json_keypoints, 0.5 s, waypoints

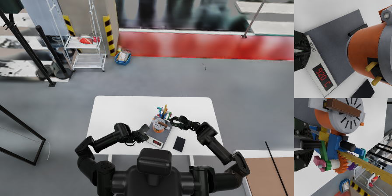R 498 -173 184, 51 60 -62, 86 -43 29, 17. L 395 22 68, 32 -47 -82, -83 -56 0, 0. Camera -109 45 1399, 56 -1 -83, 2 -100 2
{"right": {"points": [437.0, -244.9, 258.5, 481.8, -164.7, 179.1, 513.6, -180.5, 189.7]}, "left": {"points": [357.4, 78.6, 166.8, 387.0, 16.4, 68.0, 403.5, 27.6, 67.9]}}

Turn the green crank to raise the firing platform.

{"right": {"points": [435.8, -239.5, 280.2, 488.6, -162.8, 203.9, 505.7, -171.4, 209.8]}, "left": {"points": [357.5, 78.4, 167.0, 387.1, 16.2, 68.2, 403.7, 27.4, 68.1]}}
